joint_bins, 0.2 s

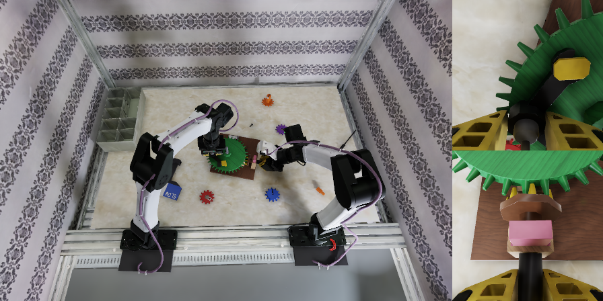R joints 15 93 43 -17 -39 -54, 284 -126 52, 15 69 -71, 97 -23 -2, 15. L joints -34 116 96 -70 -1 -41, 313 75 89, 2 3 -100, 7 -100 -2, 26. Camera -177 22 957, 50 0 -87, -2 -100 -1

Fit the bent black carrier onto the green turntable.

128 128 128 128 128 128 13 127 128 128 128 128 122 39
